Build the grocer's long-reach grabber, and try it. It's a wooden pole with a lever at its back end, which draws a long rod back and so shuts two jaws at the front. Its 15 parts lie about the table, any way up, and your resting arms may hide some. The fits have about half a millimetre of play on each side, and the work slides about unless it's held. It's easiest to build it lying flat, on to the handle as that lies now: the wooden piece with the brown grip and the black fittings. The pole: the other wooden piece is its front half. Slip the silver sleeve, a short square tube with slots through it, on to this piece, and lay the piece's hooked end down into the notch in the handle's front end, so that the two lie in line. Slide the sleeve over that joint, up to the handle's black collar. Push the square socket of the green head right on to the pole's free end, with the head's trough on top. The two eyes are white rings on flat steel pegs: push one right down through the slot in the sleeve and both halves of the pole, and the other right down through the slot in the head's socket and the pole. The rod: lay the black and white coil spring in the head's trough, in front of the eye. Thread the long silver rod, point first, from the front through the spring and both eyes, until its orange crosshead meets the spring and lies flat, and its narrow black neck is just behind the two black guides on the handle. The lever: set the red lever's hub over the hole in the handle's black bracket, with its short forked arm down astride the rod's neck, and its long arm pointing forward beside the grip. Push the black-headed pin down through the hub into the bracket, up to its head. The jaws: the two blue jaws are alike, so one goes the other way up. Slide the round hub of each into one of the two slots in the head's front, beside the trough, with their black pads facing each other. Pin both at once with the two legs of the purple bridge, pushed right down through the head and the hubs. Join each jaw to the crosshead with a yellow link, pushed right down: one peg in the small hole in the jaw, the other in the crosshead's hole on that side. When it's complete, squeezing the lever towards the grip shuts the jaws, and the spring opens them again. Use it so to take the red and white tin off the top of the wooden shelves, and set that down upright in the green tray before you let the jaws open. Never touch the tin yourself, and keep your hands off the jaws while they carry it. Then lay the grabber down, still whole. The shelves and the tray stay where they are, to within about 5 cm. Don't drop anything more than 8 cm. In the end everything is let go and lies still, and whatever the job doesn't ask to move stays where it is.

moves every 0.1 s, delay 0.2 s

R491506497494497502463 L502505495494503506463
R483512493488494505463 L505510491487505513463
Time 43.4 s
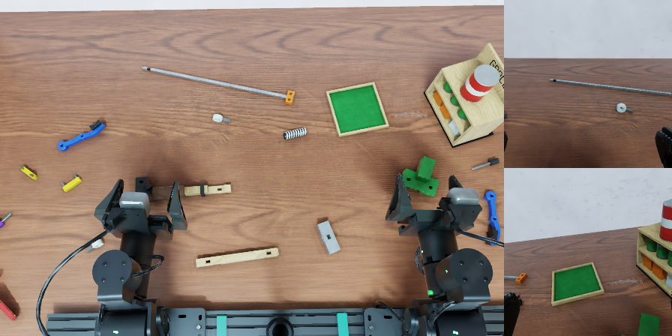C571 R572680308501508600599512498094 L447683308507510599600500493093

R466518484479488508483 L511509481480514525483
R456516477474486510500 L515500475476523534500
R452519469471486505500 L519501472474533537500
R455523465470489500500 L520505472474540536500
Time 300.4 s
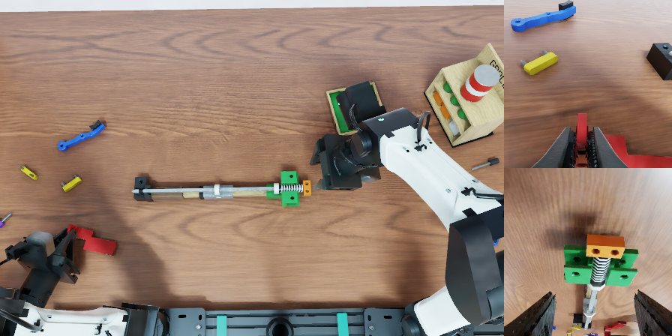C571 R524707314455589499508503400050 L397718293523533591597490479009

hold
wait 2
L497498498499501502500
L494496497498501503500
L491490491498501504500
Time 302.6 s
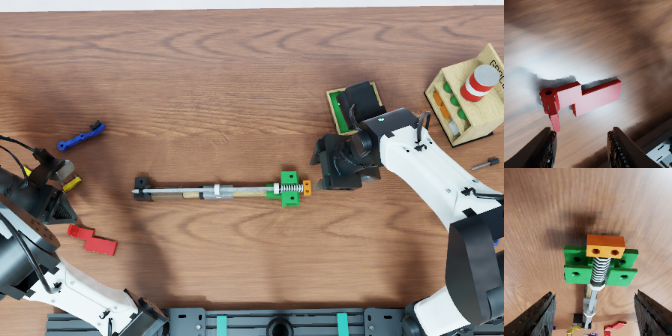C571 R524707314455589499508503400050 L401708296532590469590461479031

L480503504471507534500
L479502502484504525500
L480501502492503518500
L483497503497503512500
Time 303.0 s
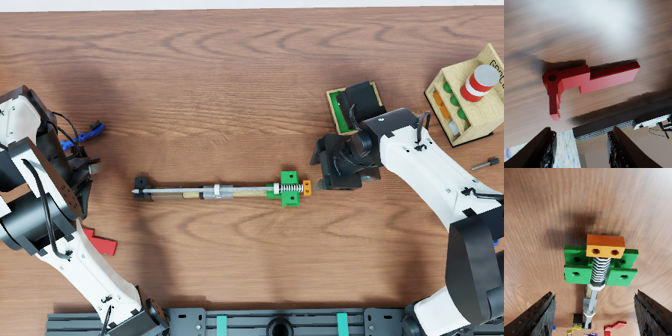C571 R524707314455589499508503400050 L401711297506578437596479482031

L486496504499503509500
L488496505500503507500
L489495505500504507500
L490495505500504507500
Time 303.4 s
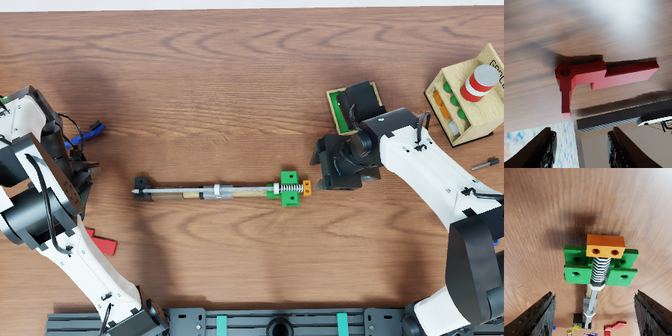C571 R524707314455589499508503400050 L400711296502576435597483484031

L490495505500504506500
L490495505500504506500
L490495505500504506500
L490495505500504506500
L490495505500504506500
L490495505500504506500
L491496505500503505500
L494497504500502504500
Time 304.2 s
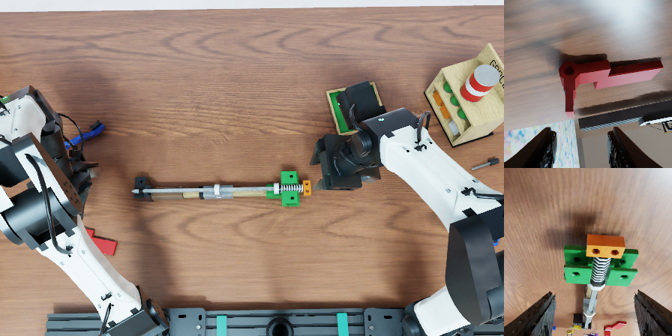C571 R524707314455589499508503400050 L398711296500576435597486483031

L498498502
L499499502
hold
hold
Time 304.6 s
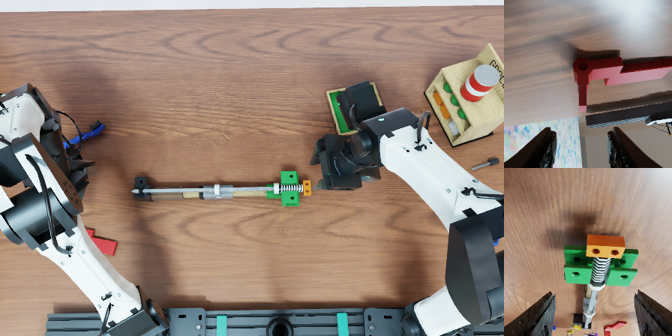C571 R524707314455589499508503400050 L397710297497576435598488482031

hold
hold
hold
hold
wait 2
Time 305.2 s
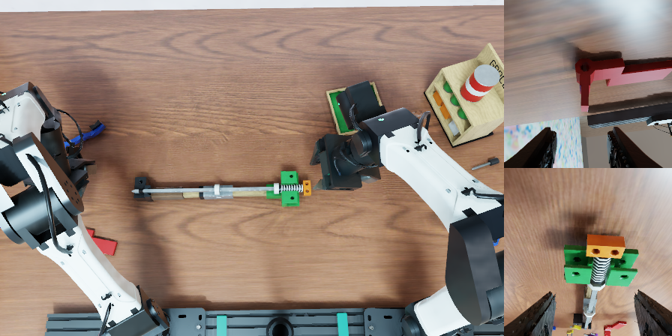C571 R524707314455589499508503400050 L396710298496576436598489481031

hold
L500505495
L500510490500499499500
L500515487
L502515483
L502513484499499498500
L501507487
L500505487
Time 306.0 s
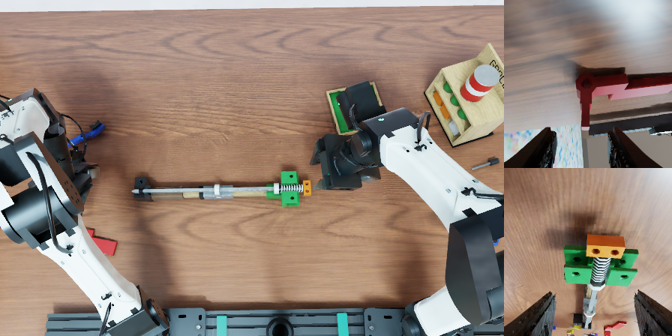C571 R524707314455589499508503400050 L397715296495577436598490481031

L500506488
L500507487
L500505488
L500504488
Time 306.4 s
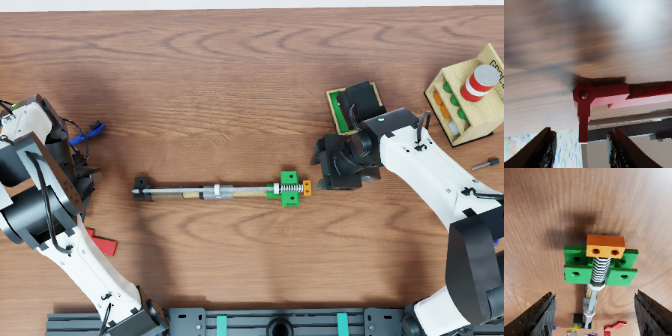C571 R524707314455589499508503400050 L397718295495577436598490481031

L500502489
L500501490
L499499493
L500498496499501499500
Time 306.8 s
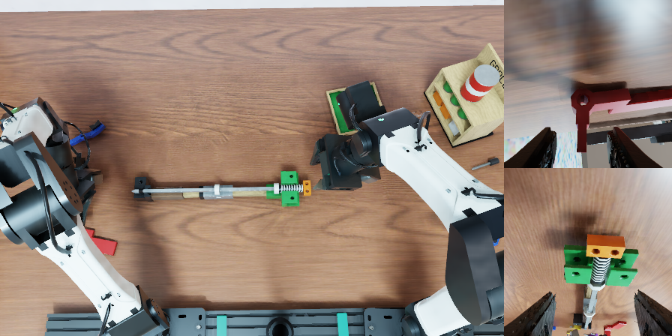C571 R524707314455589499508503400050 L397718295495577436598490481031

L500499496
L499499496
L499499496
L500499496
L500499496
L500499496
L500499496
L500499496
L500499496
L500499496
L500499496
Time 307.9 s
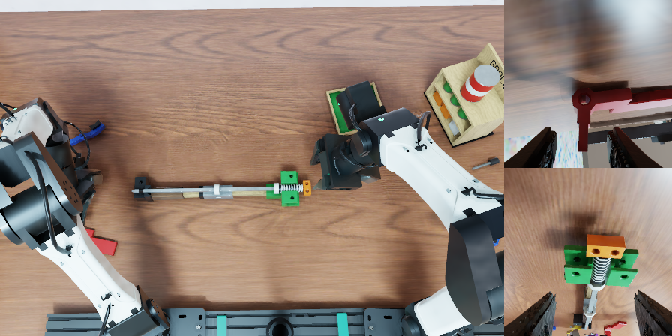C571 R524707314455589499508503400050 L397718295495577436598490481031

L500499497
L500499497
L500499497
L500499497
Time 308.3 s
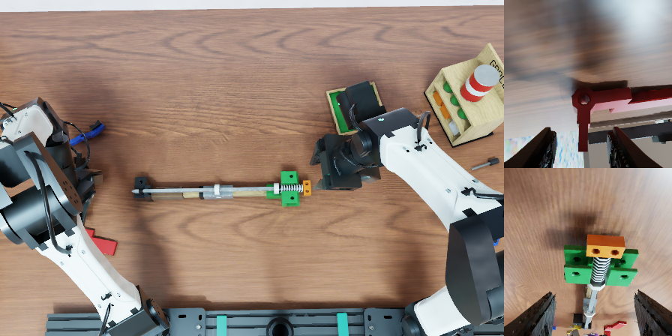C571 R524707314455589499508503400050 L397718294495577436597489480031

L500499497
L500499497
L500499497
L501499497
L501499498
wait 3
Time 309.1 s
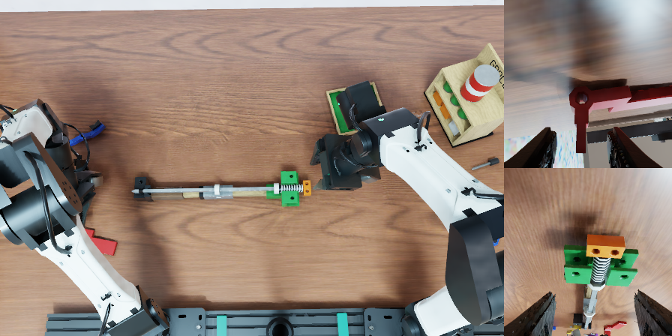C571 R524707314455589499508503400050 L397718294496576435597489480031

L500499501501500500469
L500499501501500500469
L500499501501499500491
L500499501501499500495
L500499501501499500495
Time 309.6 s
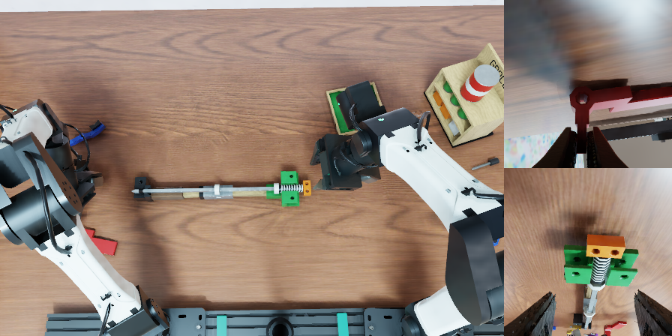C571 R524707314455589499508503400050 L397718293496576435597489480006

L500499501501500500495
R495499501504494500500 L499493503502500501495
R490497502509488501500 L498488504504500502495
R479493504519474501500 L498478504504500502495
R470490506527463502500 L498471504505500502495
R462487505533455502500 L502464507509499504495
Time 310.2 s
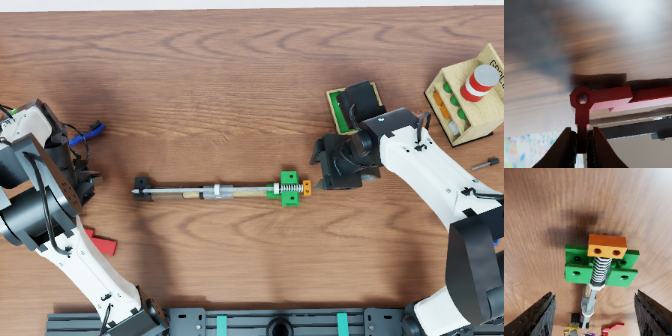C571 R523706316455589501516509402050 L397716293496576435597489480006

R461485506536452502500 L506460512514498507495
R461484506538450501500 L520457520528495511495
R461484505539450500500 L535459525540493514495
R460484506541450499500 L550462528549491512495
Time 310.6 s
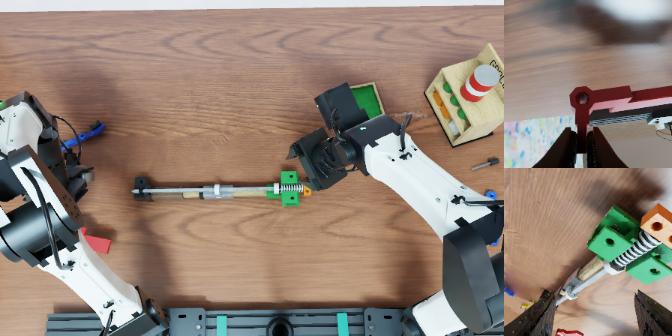C571 R512703318450586509555540426050 L398704293491583445598498481006

R460485507542451499500 L557465528551491507495
R460491507543451498500 L560482527553491500495
R459497506543451497500 L562497528554493494495
R459507504543452495500 L565516526552497487495
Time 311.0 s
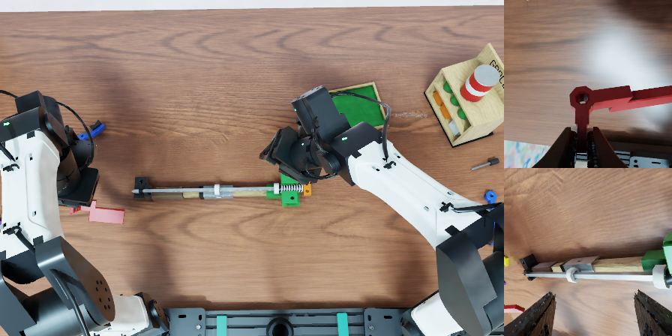C571 R500699322442579520577561481050 L412691302476597501597524492006

R459517502543453493500 L567528524551500482495
R461522501544454492500 L560536519544504478495
R462526499544455491500 L553538514537506477495
R464528497545457490500 L532534508522506482495
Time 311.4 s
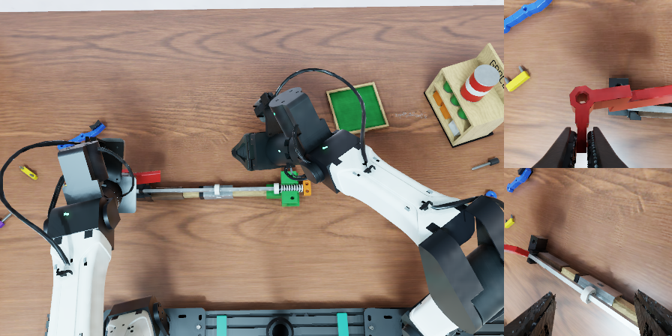C571 R486697328432568528572553545050 L429698312484578561598517504006

R464530495545459490500 L517531501509505486495
R471527493537466491500 L507519502503504491495
R478527492529473491500 L504510503502504493495
R487522491517482493500 L505506502500504495495
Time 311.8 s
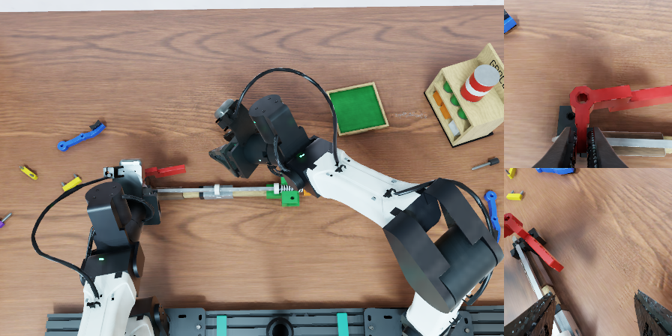C571 R474699331424557531548516586050 L435707314494564577600505503006

R491517491509488495500 L506502503501503496495
R493513491504493497500 L507500503501503497495
R493513492501495498500 L506499503501503498495
R494513491500496499500 L506499503501503498495
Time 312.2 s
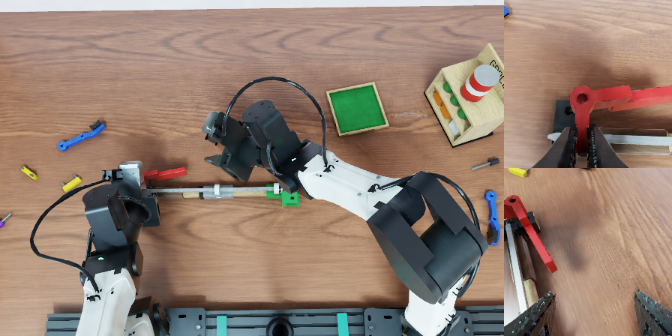C571 R473702331424557531538501593050 L435709313497566575600502503006

R494513492499496499500 L506499503501503498495
R494514491499496499500 L506499503501503498495
R495515491498496498500 L505499503501503498495
R495515491498497498500 L506499503501503498495
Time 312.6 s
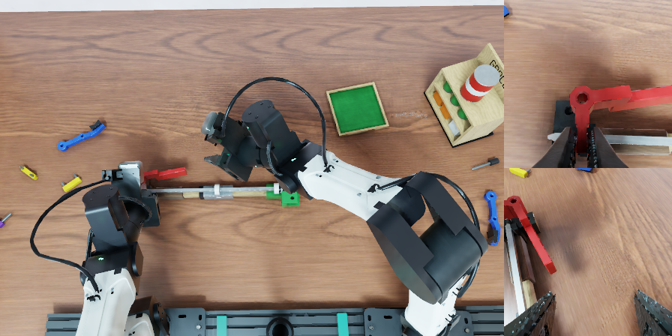C571 R472701331423556531537499593050 L435709313497566575600502503006

R495515491498497498500 L505500503501502498495
R495515491498497498500 L504499503
R495515491498497498500 L504500503
R495515491498497498500 L504500503
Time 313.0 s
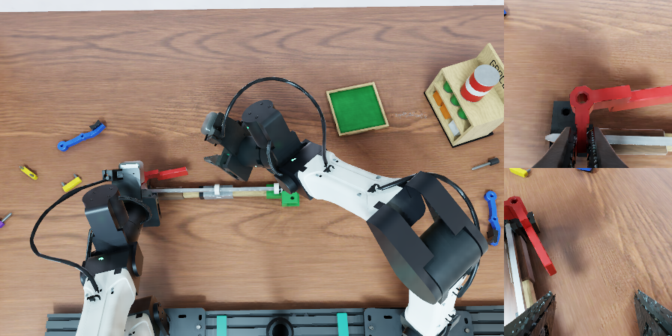C571 R472701331423556531537499593050 L435709313498565576600501502006

R495515491498497498500 L504500503
R496512492498497499500 L504500502
R498508495 L504499502
R499503497 L503500502
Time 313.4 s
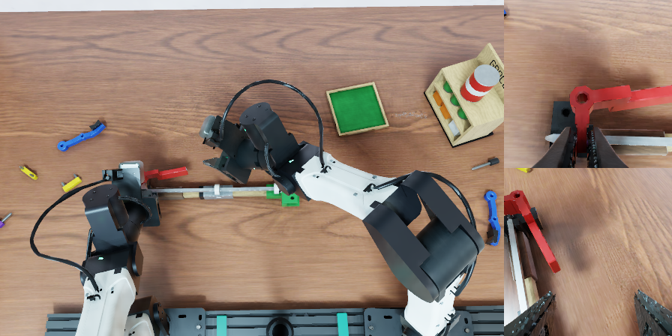C571 R471704330424558529536500593050 L435709314498565576600501502006

R499502497 L503500502
R499503497 L503500502
R499502497 L503499501
R499503497 L503499502
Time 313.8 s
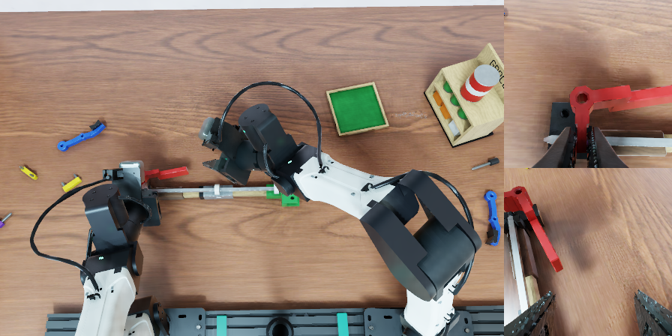C571 R471704330424558529535500594050 L436709314498565576600501502006

R499503497 L503499502
R499503497 L503499501
R499502497 L502499501
R499502497 L503499501
R499502497 L501500501501502500495
R499502497 L500502501
R499502497 L498504501502501500495
R499502497 L497506500502501501495
R499502497 L497507499
R500502497 L497507499501502501495
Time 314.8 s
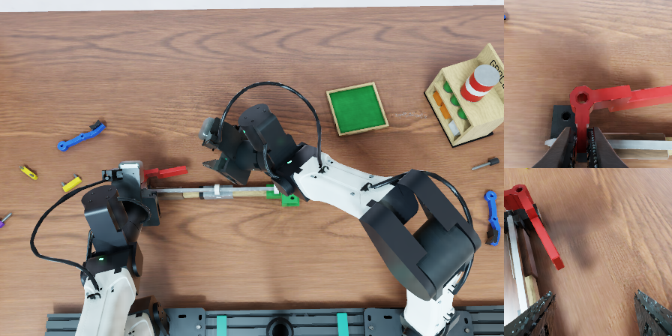C571 R471704330424558529535500594050 L435710314498563577600501502006

R500501497 L497505500
R500501498 L499504500
R501502498 L501502500
R501502498
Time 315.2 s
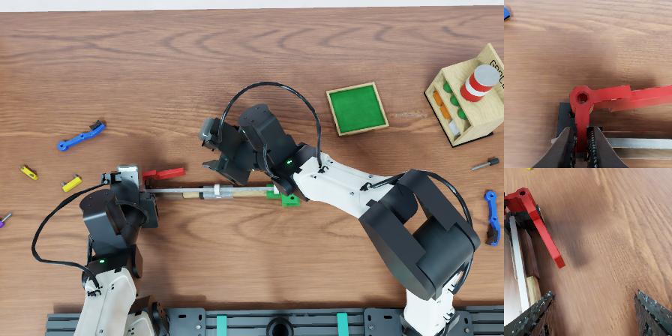C571 R471704329423557528535500594050 L433712314498563578600502502006

R501502498
R501502498
R501502498
R501502498
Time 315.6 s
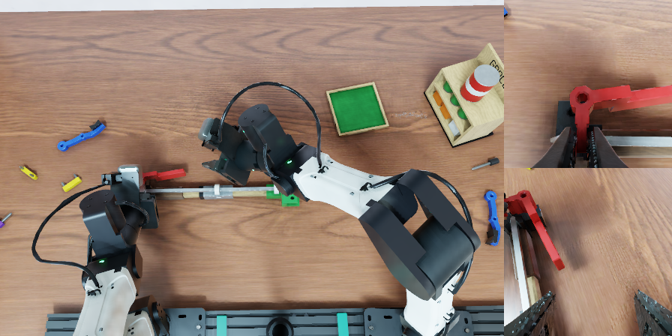C571 R471704329423557528535500594050 L434712314498563578600502501006

R501501499
hold
hold
hold
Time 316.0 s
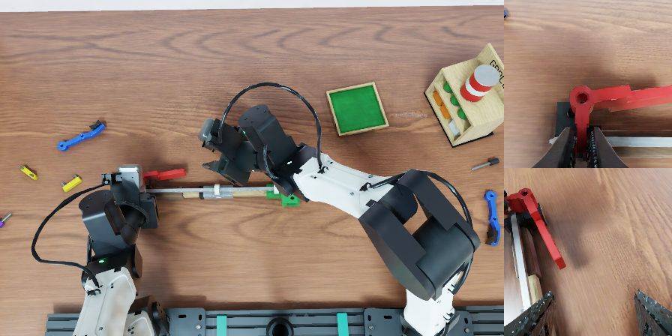C571 R471705329423558528534500594050 L434712314499563578600502500006

L499501500501500500505
hold
L499503499
L498504500
L498504500
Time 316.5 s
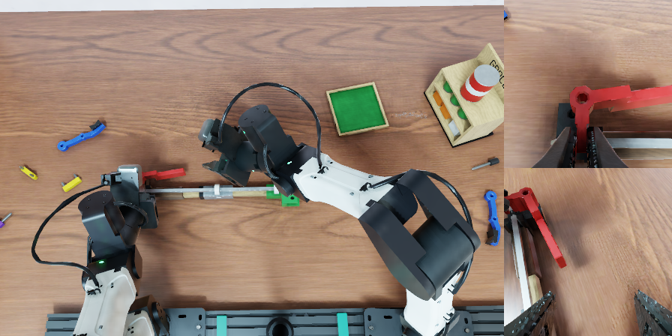C571 R471705329423558528534500594050 L433712314499562579600502500006

L498505499
L498504499
L498504500
L499504500499499500500
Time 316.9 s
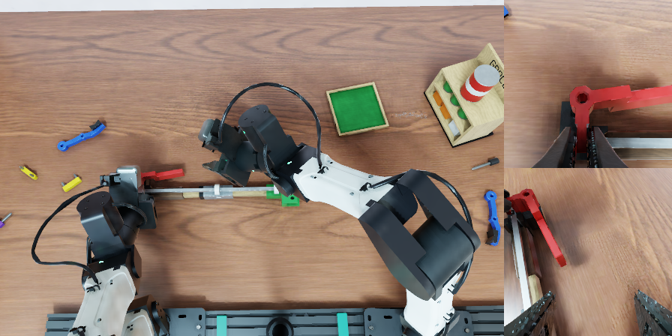C571 R471705329423558528534500594050 L432713314499562579600502500006

L499505499499498500500
L500505499500494500500
L500505499500490500500
L499505499500487499500
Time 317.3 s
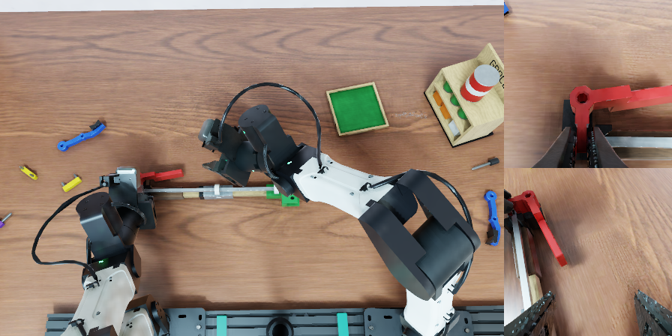C571 R471705329423558528534500594050 L432714314498561579600502501006

L498505499500484499500
L497505499500485499500
L496504498500486499500
L495502498499489499500
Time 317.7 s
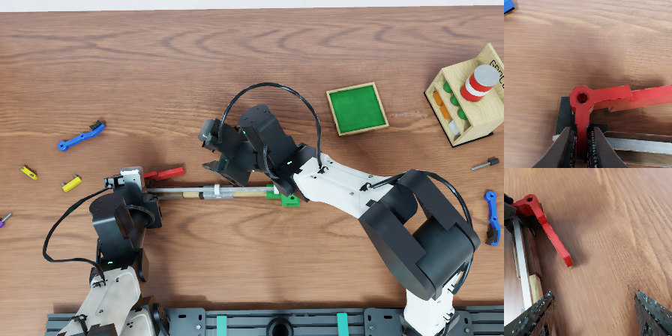C571 R471705329423558528534500594050 L433716314491561579599502510006

L495502497499492500500
L495502498499494500500
L496502498499495501500
L497502498499496501500
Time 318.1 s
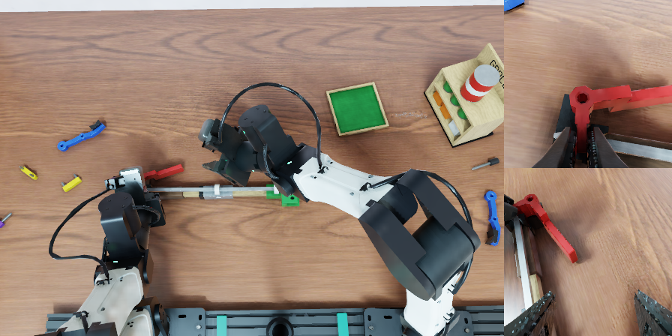C571 R471705329423558528534500594050 L433716314487560579599501516006

L498501498499497500500
L498501498
L499501499
hold
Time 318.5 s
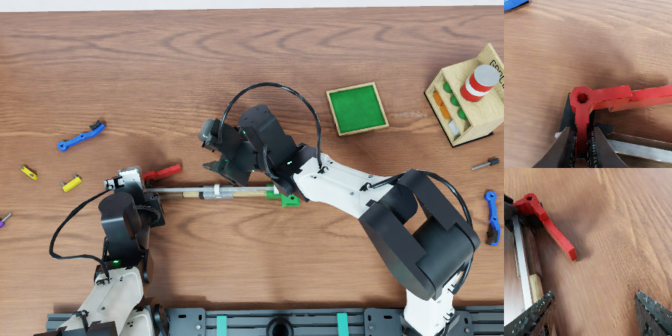C571 R471705329423558528534500594050 L432716314486561578599501517006

hold
L499501499
L499501499
L499501499
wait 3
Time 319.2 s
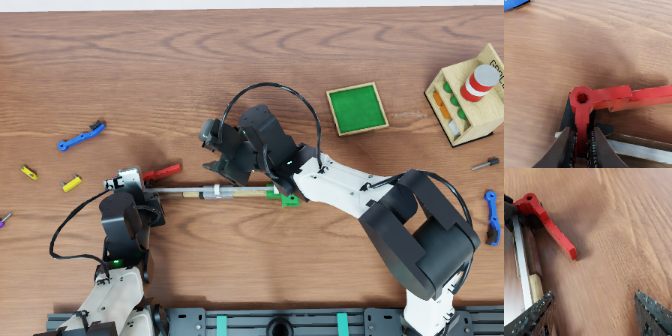C571 R471705329423558528534500594050 L432716314485561578598501518006

hold
L499500499499499501520
L499500499499499501520
L500500500500500500512
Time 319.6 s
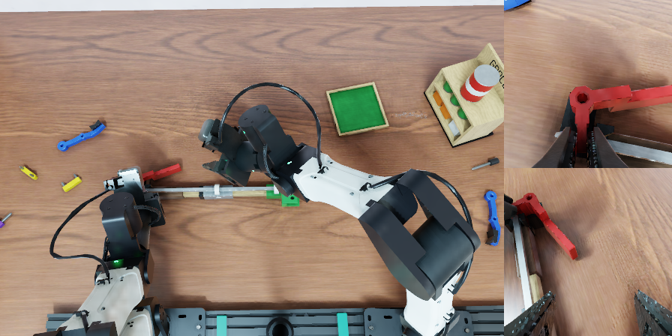C571 R471705329423558528534500594050 L432716314484561578598502519014

L502500500
L502501500
L502501500
R509500493498503499482 L502496502
R518500485496506499482 L502491504502501500500
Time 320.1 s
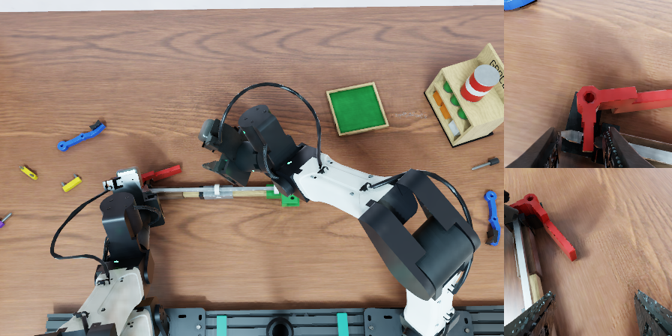C571 R471705329423558528534500594050 L431716313483561578598502520025

R537498471493512498491 L503484503503501500500
R549490464492518498500 L503478503504502500500
R556486460491522498500 L503470499504501500500
R558489460490524497500 L504463498506501500500
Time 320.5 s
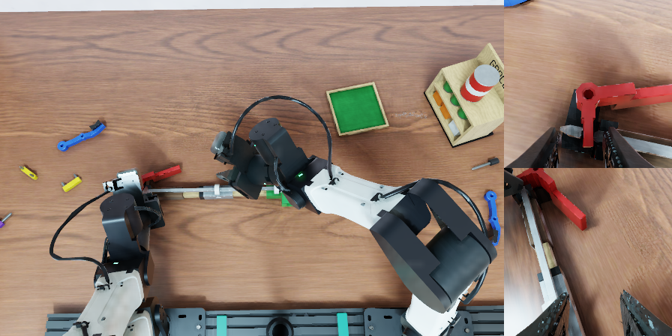C571 R482708319428563528541506591033 L432716311483563576598502520025

R563493469488528496500 L504459502509501501500
R568496479488531495500 L503462505509501501500
R574496495487536494500 L501470507507501501500
R580496507487539493500 L500478508506501500500
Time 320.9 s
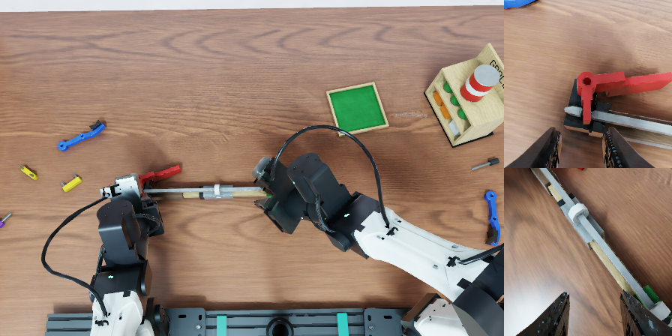C571 R503706303439572532560515579033 L433709307483562577598502520025

R583496513486541494500 L500481509506501500500
R583497512486541495500 L500482509505501500500
R583497510486540497500 L501482509505501500500
R581496510486539498500 L500482509505501500500
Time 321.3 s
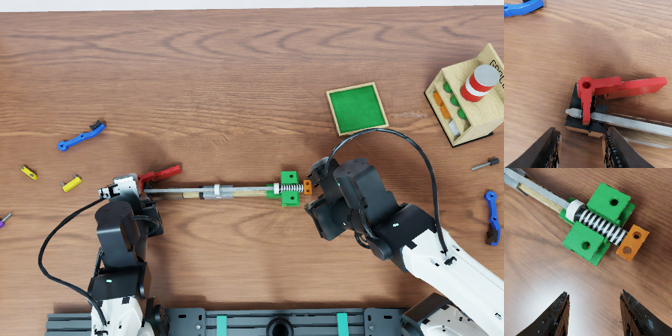C571 R531707302461585536587521544033 L433708307483561577598502520025

R579492511487537499500 L500482509505501500500
R577488514488536501500 L500482509505501500500
R576488514488534503500 L500482509505501500500
R577492512487533504500 L500482509505501500500
